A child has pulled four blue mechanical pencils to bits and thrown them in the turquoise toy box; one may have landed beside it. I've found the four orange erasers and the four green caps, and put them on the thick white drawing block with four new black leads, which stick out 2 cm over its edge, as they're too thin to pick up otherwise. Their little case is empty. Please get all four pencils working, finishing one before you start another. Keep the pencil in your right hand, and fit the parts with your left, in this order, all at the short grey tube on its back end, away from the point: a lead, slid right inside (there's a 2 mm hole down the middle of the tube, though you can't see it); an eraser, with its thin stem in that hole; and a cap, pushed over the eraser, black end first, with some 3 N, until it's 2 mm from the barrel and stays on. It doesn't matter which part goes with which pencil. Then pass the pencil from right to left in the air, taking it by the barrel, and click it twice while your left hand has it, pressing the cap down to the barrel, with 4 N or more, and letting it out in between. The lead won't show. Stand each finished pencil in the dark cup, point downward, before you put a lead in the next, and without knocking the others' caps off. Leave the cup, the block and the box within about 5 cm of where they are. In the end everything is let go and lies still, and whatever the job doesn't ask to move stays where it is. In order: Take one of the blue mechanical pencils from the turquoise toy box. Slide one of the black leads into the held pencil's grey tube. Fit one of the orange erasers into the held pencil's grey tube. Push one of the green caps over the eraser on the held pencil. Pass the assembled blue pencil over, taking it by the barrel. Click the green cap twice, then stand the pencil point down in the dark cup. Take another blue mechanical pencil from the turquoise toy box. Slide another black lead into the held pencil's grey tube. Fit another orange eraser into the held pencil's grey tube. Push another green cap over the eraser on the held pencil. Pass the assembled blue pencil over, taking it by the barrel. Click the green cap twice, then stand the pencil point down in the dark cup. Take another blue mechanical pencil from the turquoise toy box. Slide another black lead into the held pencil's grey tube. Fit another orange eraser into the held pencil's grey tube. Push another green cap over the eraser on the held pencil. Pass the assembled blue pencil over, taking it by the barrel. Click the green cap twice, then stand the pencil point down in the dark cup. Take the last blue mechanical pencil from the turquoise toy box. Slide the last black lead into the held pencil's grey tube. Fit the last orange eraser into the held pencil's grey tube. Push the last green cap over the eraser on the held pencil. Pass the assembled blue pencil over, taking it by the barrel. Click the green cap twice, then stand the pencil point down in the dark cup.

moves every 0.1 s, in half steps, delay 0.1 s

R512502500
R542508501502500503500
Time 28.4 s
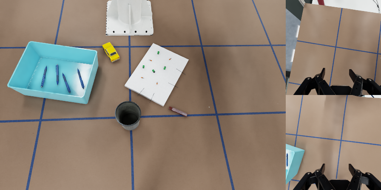C566 R305656332501600499401501483087 L692647349502600495402501482088

R588518504502498508500
R647528510504496511500
R704538525504496514500
R757546545504494514500
R711538541502496511500
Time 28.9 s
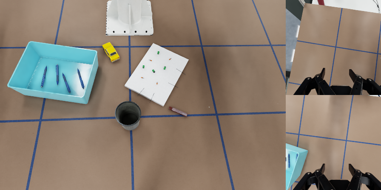C566 R320659334497600501402497482087 L692647349502600495402501482088

R739538565501496509500
R761536591499496505500
R711528581
R736524608
R747518634496498498500
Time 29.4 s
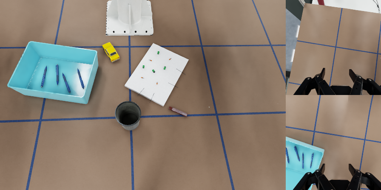C566 R356665343492600501402493480087 L692647349502600495402501482088

R697512612
R705504633498500492500
R697496645498500489500
R692488652500502488500
R669484644500502488500
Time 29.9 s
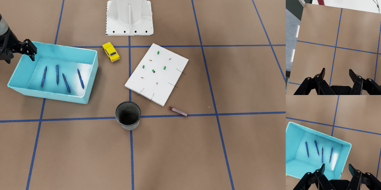C566 R388667362494600500402494480087 L692647349502600495402501482088

R630484616501502490500
R585488578500502493500
R550492547
R526494524
R513496511
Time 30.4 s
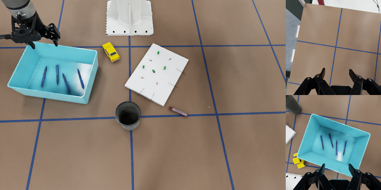C566 R406666378499600500402499481087 L692647349502600495402501482088

R507496505
R504498502
hold
hold
hold
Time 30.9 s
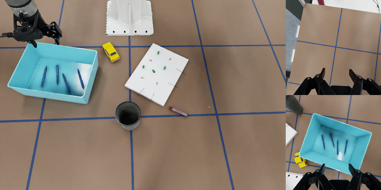C566 R407665379499600500402499481087 L692647349502600495402501482088

hold
L494502497500504500500
L478506490502514499500
L449512476502528496500
L415520461505548493500
L377528451507568492500
L338536444508586491500
L301546440510604490500
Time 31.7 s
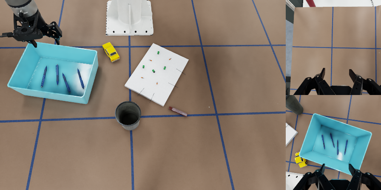C566 R408665379499600500402499481087 L684649345503600496400503500088

L266556444512618489500
L309544458509594492500
L287550468509602492500
L264556480509612495500
L225562493510626497500
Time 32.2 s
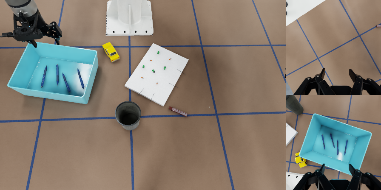C566 R407665379499600500402499481087 L653657337507600499414506551088

L275550499508602498500
L256552514509610499500
L243552531507614500500
L293542530507590500500
L274542545506598503500
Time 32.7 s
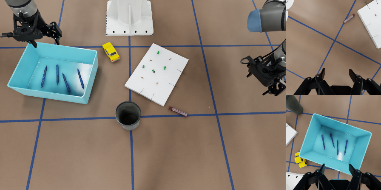C566 R407665379499600500402499481087 L616665338507600499457504590088

L263540561507602505500
L247540578506608506500
L300530565504586507500
L305526574504584507500
L320520577502578508500
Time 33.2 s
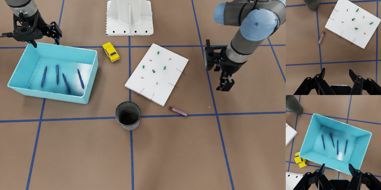C566 R407665379499600500402499481087 L582671346505600500507500600088

L328516579502574508500
L349512571502564508500
L385508557501550506500
L424504540500532504500
L456502523501518502500
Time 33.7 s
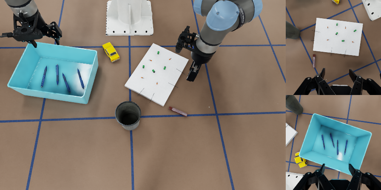C566 R407665379499600500402499481087 L559674357501600500541500591088

L477500511501510502500
L487498505
L494498501
L497500502
hold
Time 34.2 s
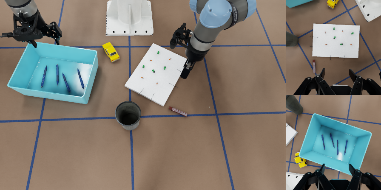C566 R407665379499600500402499481087 L554674359500600500547500588088

hold
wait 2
R510502494500498500460 L498508497499500498460
R521506488500496500460 L497516495499500498460
R531510482500494500460 L495524491499500498460
R536512479500492500490 L494530490
